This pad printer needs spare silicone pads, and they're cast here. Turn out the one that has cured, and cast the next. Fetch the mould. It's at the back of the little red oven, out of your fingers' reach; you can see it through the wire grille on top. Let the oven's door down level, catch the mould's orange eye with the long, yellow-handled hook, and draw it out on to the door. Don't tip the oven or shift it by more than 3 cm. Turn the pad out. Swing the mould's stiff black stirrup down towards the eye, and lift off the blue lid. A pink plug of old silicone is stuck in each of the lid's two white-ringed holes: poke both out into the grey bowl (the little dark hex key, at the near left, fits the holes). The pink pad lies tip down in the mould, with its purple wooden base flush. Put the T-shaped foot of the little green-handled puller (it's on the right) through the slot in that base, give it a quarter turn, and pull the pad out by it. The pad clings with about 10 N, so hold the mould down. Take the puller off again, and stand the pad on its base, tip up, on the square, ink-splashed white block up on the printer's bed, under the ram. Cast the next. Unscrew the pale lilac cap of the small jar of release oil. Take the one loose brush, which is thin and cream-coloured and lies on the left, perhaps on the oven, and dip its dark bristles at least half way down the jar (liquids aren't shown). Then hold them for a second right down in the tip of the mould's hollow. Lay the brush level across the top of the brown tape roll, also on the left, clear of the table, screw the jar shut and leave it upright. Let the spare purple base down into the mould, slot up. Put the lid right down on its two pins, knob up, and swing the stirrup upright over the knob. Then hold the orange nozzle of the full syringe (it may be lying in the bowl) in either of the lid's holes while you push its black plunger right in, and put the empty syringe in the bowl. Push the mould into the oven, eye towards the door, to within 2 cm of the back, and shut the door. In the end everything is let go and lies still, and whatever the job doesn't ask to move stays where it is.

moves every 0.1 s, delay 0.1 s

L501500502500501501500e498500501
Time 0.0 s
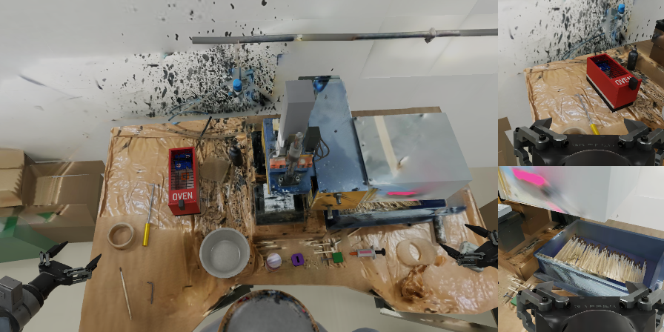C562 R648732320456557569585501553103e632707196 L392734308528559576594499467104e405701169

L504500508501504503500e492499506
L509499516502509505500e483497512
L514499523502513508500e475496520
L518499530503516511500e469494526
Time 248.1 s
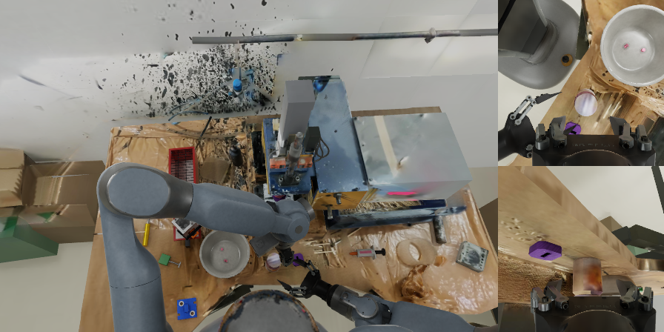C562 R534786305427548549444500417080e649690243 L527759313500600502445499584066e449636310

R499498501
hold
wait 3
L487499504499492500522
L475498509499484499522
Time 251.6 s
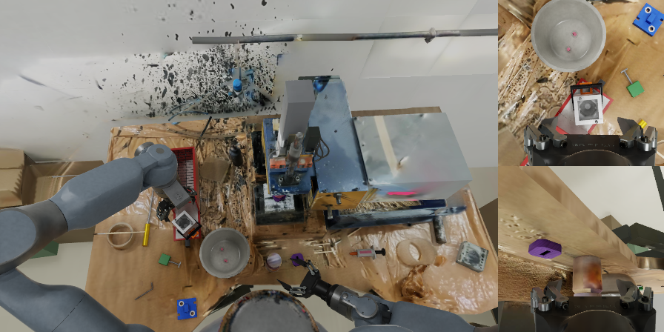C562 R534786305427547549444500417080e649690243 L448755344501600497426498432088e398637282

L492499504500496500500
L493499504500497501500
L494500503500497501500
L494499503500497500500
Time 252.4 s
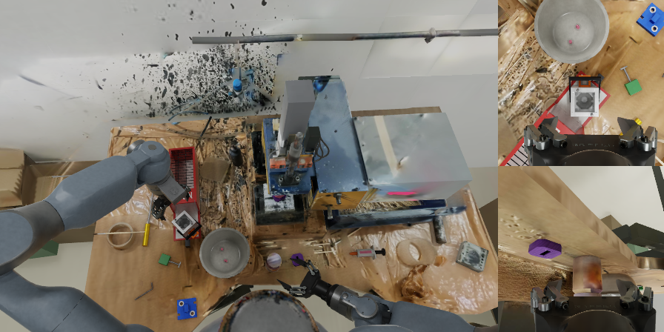C562 R534786305427547549444500417080e649690243 L444755345501600496432498427088e397638281

L498500501
L499500501
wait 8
R500500500484511511485
R500500500467521521485
R499501498463523524490
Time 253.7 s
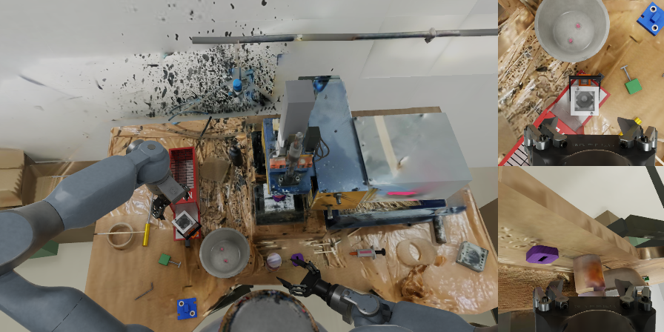C562 R534786305427547550434470431068e649690242 L444755345501600496432498427088e397638281

R499500499463523524500
R499501498463523524500
R500501498463523523500
R500501498463523524500
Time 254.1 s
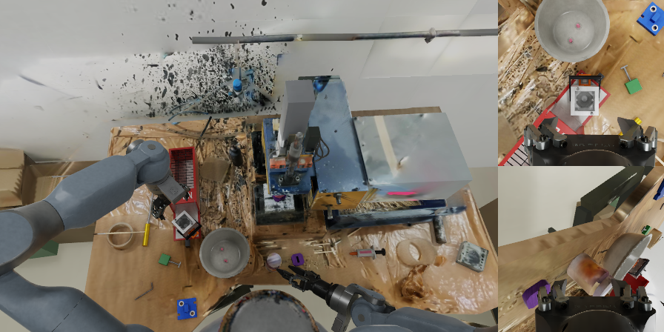C562 R534786306427547550440421487066e649690242 L444755345501600496432498427088e397638281

R499500498463523524500
R500501498463523524500
R499500498463523524500
R500501499463523524500
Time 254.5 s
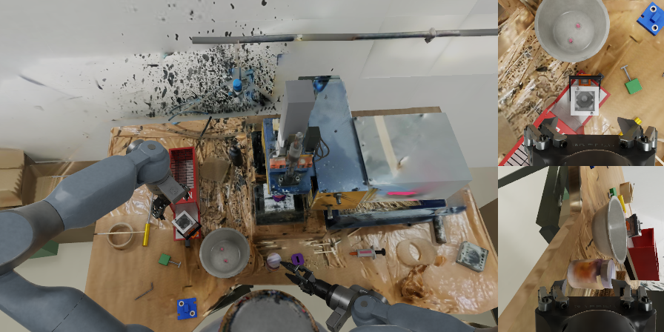C562 R534786305428547551482416551066e649691242 L444755345501600496432498427088e397638281

R499500499464523524500
R500501499464523524500
R500501499463523524500
R500501499463523524500
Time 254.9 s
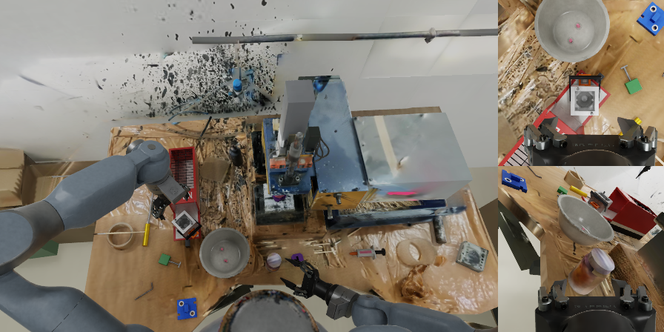C562 R534786306428547551533459585066e649691241 L444755345501600496432498427088e397638281

R499500499463523524500
R500501499463524524500
R500500499463524524500
R506499499485518513500
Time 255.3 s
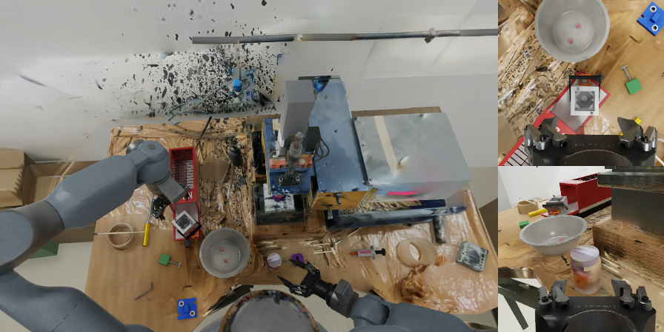C562 R534786306429548551567525570066e649692240 L444755345501600496432498427088e397638281

R514497501507514500500
R516502496509514496500
R515502496508514496500
R514502500508515496500
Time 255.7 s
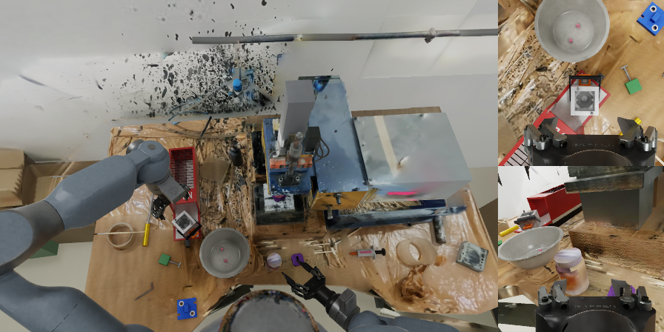C562 R541785307443542571581513557066e648695237 L444755345501600496432498427088e397638281

R513504501506516496500
R508504499503510498500
R506505499501508498500
R509506503501511496500
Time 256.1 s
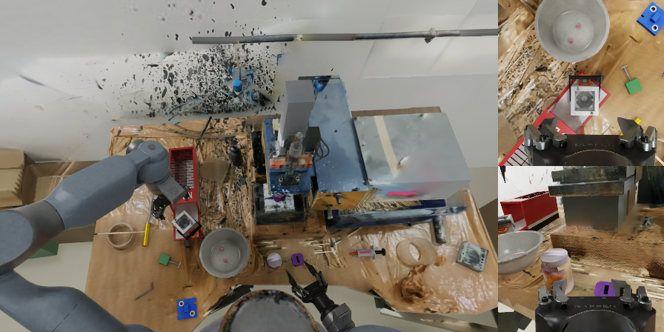C562 R545786308459539582590505542066e646703230 L444755345501600496432498427088e397638281

R506506501500510497500
R502503499500506499500
R503503499500506498500
R504505500499507498500
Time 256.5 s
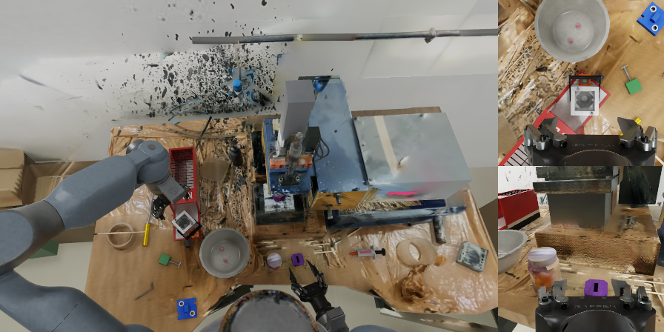C562 R548787309471540587595501531066e643710225 L444755345501600496432498427088e397638281

R503505500499508498500
R504504501499508498500
R502504499499506499500
R500502499
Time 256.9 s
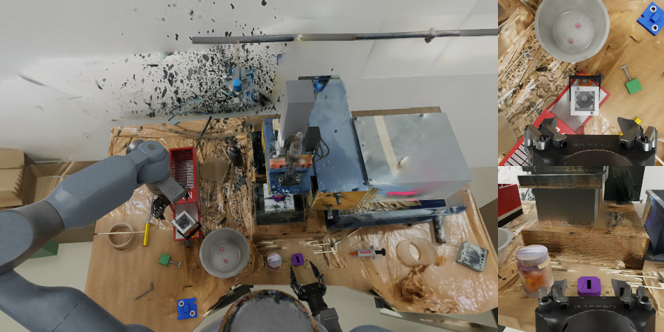C562 R549789310481542589598499521066e640715221 L444755345501600496432498427088e397638281

R500502498
R500502498
R500501498
R500501498
R500502498
R500502498
R500501498
R500501498
R500502498
R500502498
R500501498
R500501498
R500501498
R500501498
R500501498
hold
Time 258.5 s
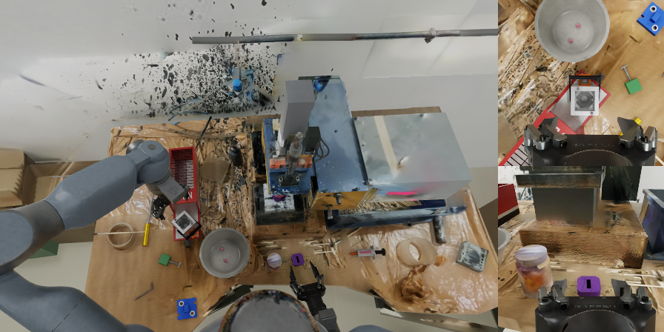C562 R549789310482542589598499521066e639717220 L444755345501600496432498427088e397638281

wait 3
R500506504
R499510508
R500510510
R501506508
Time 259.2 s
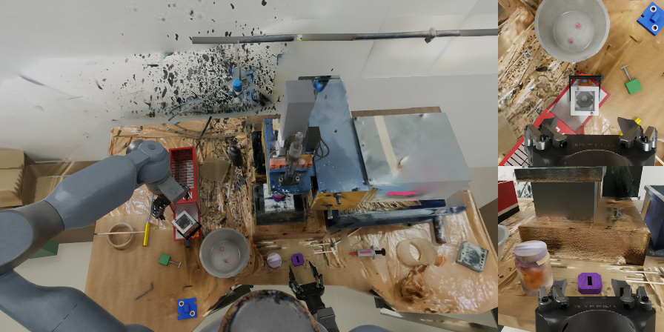C562 R548792311482542589598499521066e638718220 L444755345501600496432498427088e397638281

R500505507
R499505507
R500504507
R501504506
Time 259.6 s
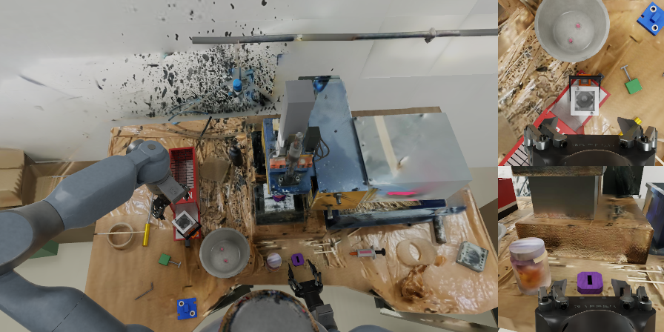C562 R548794313482542589598499521066e637721220 L444755345501600496432498427088e397638281

R500505506
R500505506
R500502505
R501500503
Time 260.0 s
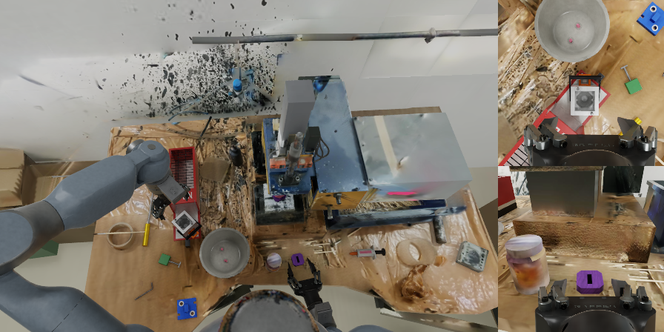C562 R548796314482542589598499521066e636722220 L444755345501600496432498427088e397638281

R501499502
R501500502
R500500502
hold
R501499502
R501499502
R501499502
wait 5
R500500501500501500460
R500500500500501500460
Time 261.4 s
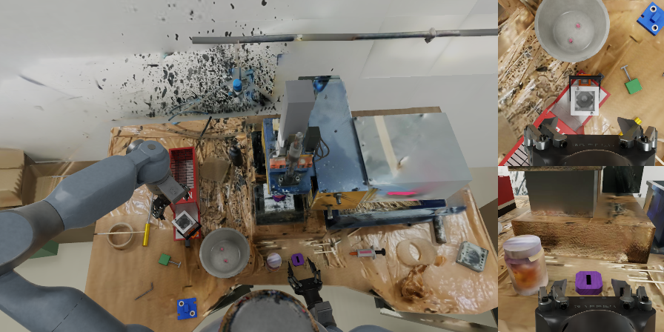C562 R548796315482542589598499520055e636722220 L444755346501600496432498427088e397638281

R499500500500500500460
R499500500500500500462
R500500500500500500462
R500500500500500500462
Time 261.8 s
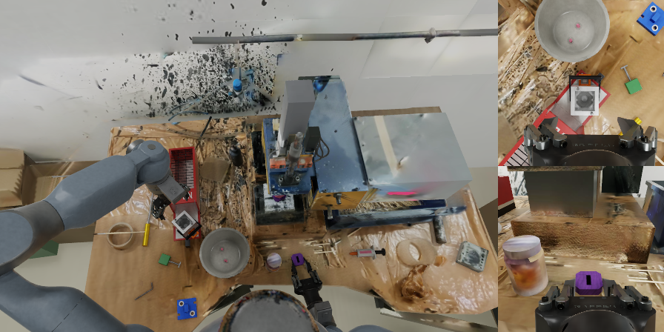C562 R548795315482542589598499520039e636721220 L444755346501600496432498427088e397638281

R500478500
R500455500
R497443500
R497443499
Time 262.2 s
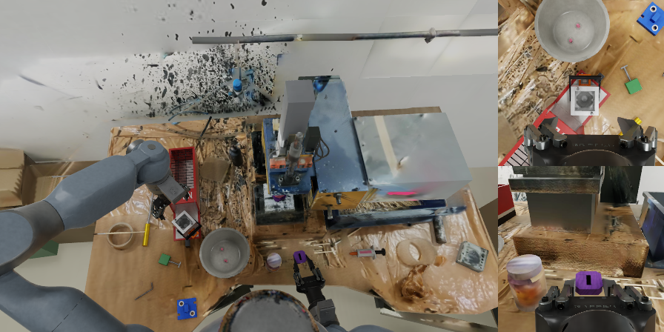C562 R549781315483542589598498520039e639716222 L444755346501600496432498427088e397638281

R497466499
R497488499
R500501498
R501502498
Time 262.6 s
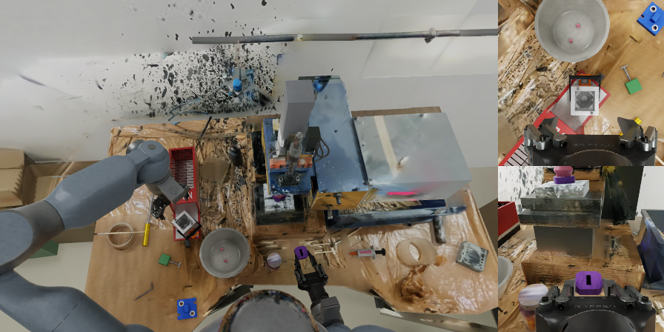C562 R548773315482542589598499520039e642711224 L444755346501600496432498427088e397638281

R501502499
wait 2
R485498499500493500490
R470495499500487501490
R476495501500490501490
R476494501500490501490
R468493501500487502490
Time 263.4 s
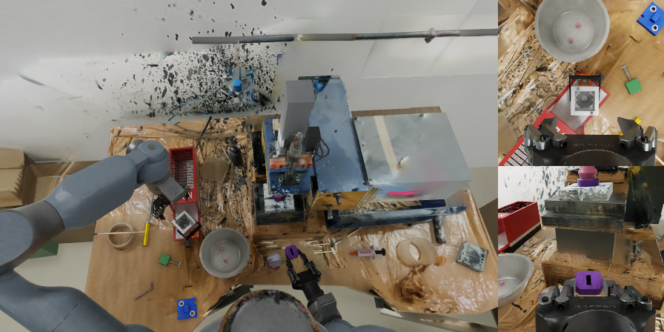C562 R537771315467542585593501536039e643711227 L444755346501600496432498427088e397638281

R473493502500489502490
R474493503500491502490
R469491504499490502490
R467489506499490503490
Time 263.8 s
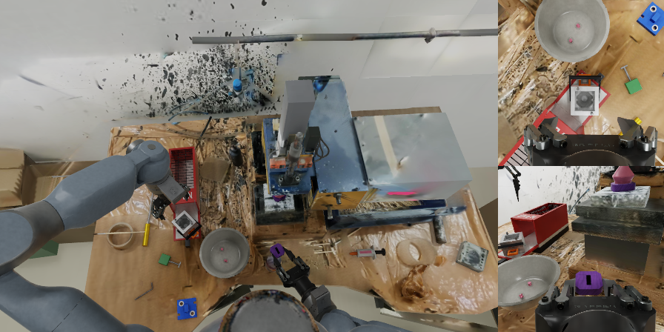C562 R525769316452542577586504551039e641715230 L444755346501600496432498427088e397638281

R467488509498493503490
R467490510497495502490
R466488510498495502490
R466492510497495500490
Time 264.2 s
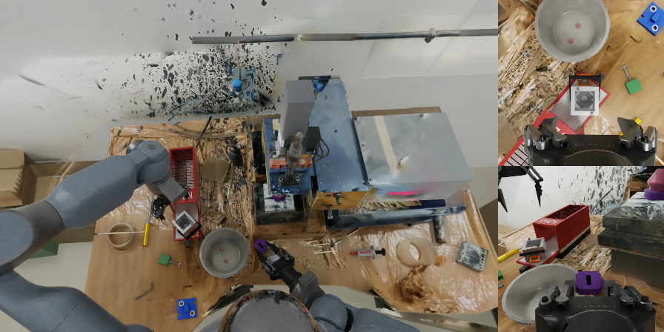C562 R512765320444544571581508559039e635727233 L444755346501600496432498427088e397638281

R465495511496496499490
R466495512497497499490
R466497512498497499490
R465500512498497498490e467529536
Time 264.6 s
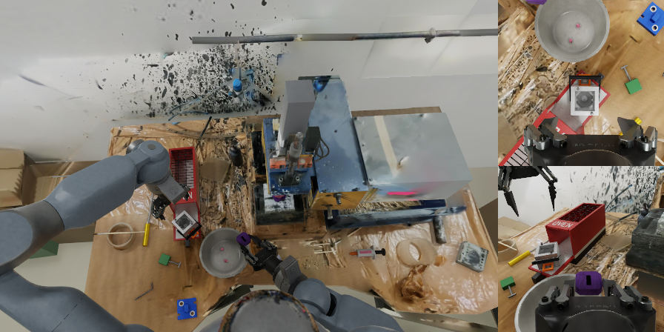C562 R498764325441548565577510563039e622743241 L444755346501600496432498427088e397638281

R467502512497498497490e469523542
R466502512499497497490
R465503511500497497490
R467506511500497497490
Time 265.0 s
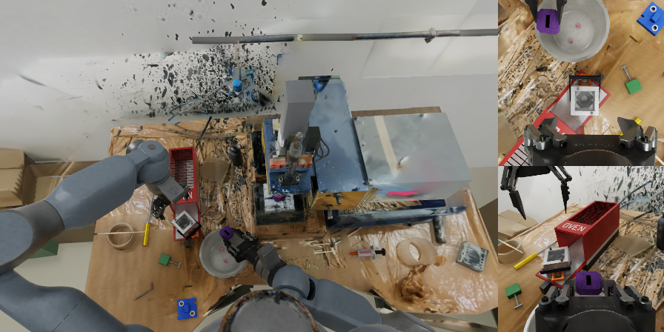C562 R484765330441553561576509565039e609752255 L444755346501600496432498427088e397638281

R466505511502497498490e477502541
R466507511503498499490e478501536
R466508510503497499490
R467509510504497500490
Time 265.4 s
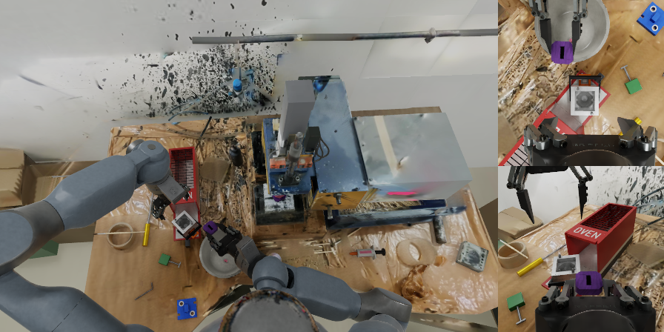C562 R470767335440552561573505568039e600754269 L444755346501600496432498427088e397638281

R467508511504498501490
R469509508503498500490e481494529
R480506506e491489530
R485504506503499500490
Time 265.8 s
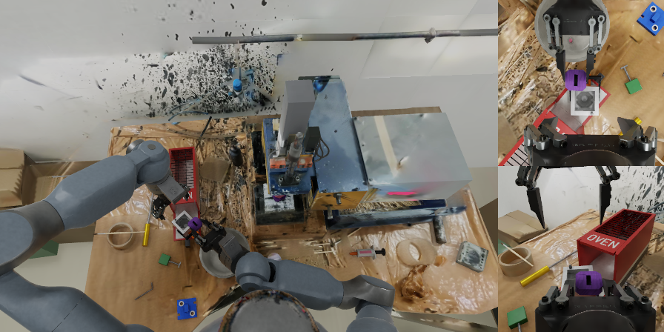C562 R459769339438548561571503570039e592753278 L444755346501600496432498427088e397638281

R484504505503499501490
R484505503502499500490e491494517
R487504503502499500490e493491520
R489502503
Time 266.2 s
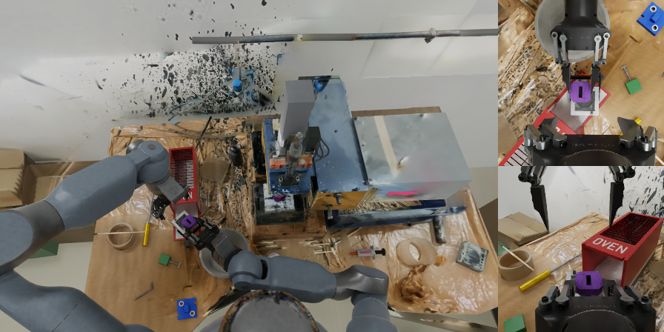C562 R454770341436545562570501571039e590751284 L444755346501600496432498427088e397638281

R491503502502499500490
R492502501
R493502501e496492513
R492501501e496491516
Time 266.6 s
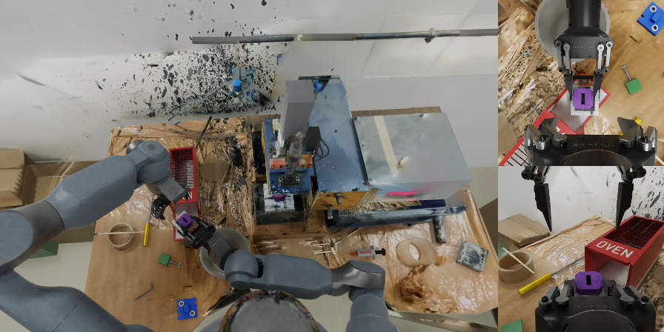C562 R451772342436545562570501571039e588750287 L444755346501600496432498427088e397638281

R493500502502499500490
R494502501
R497502500
R498500499
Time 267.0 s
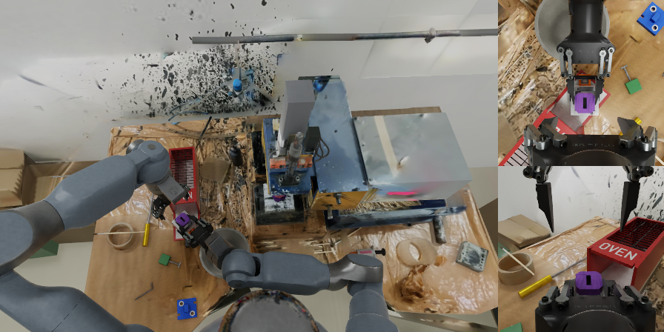C562 R449772343436544563570500572039e587748290 L444755346501600496432498427088e397638281

R498499499
R498499499
R498500499
hold
hold
R499499499
R499499499
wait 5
R500502499
R501505499
R502507499
R503509500500501500490
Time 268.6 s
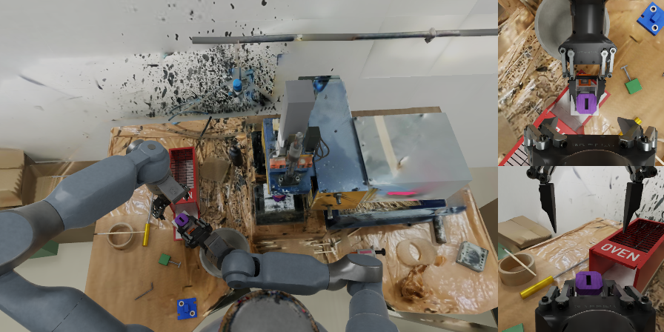C562 R449772342435543563569500572039e587748291 L444755346501600496432498427088e397638281

R503508501e503496504
R503508500e503495506
R503505503
R502505502
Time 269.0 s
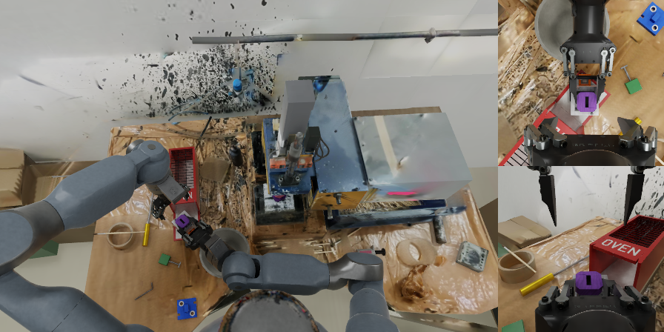C562 R449774342435543563569500572039e587747292 L444755346501600496432498427088e397638281

R502505502
R502505501
R502505501
R502506501
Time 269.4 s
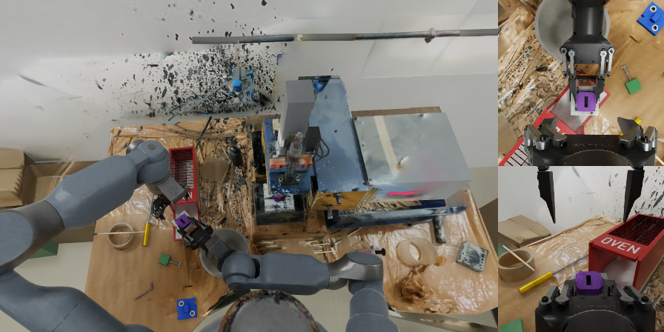C562 R449775342435543563569500572039e587747292 L444755346501600496432498427088e397638281

R502506501
R502507501
R502508501
R503509500
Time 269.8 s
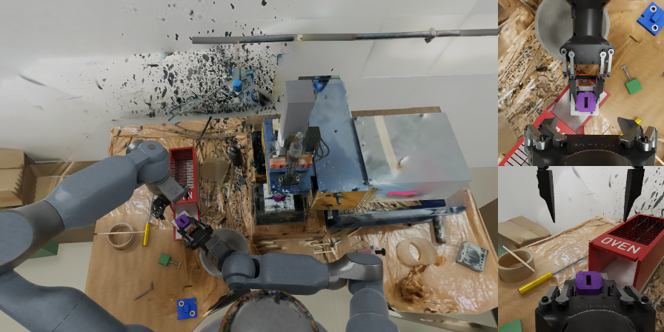C562 R449775342435542563569500572039e587747292 L444755346501600496432498427088e397638281

R500500500500500500490
hold
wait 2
R501500500
R501499500
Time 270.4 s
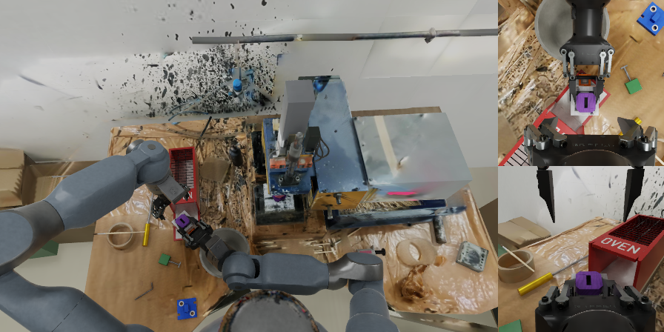C562 R449775342435542563569500572039e587747291 L444755346501600496432498427088e397638281

hold
hold
R501500502
R501500502
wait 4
R503500502
R504500502
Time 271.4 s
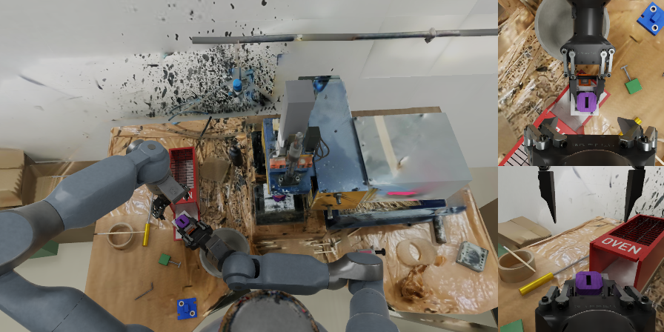C562 R449775342435542563569500572039e587747292 L444755346501600496432498427088e397638281

R503500501
hold
R500500499
R500501499
R500502499
